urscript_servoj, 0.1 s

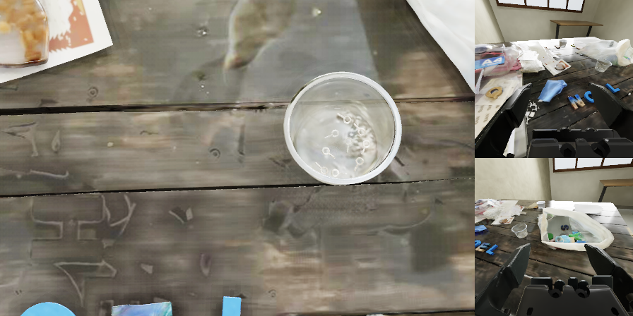R joints 19 -14 -71 -35 20 42 82, 162 -289 153, 90 32 -29, 32 -95 -6, 82. L joints 28 23 69 -35 -34 42 -72, 164 277 146, 89 -38 -25, -37 -92 8, 82. Camera 135 6 704, 23 0 -97, -1 -100 -1
servoj([0.3380, -0.2449, -1.2312, -0.6024, 0.3551, 0.7309, 1.4367]) # right
rq_move(0) # right
servoj([0.4844, 0.4019, 1.2060, -0.6114, -0.5948, 0.7263, -1.2641]) # left
rq_move(0) # left

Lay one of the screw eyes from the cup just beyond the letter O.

servoj([0.3424, -0.2631, -1.1954, -0.6330, 0.3345, 0.7332, 1.4345]) # right
rq_move(124) # right
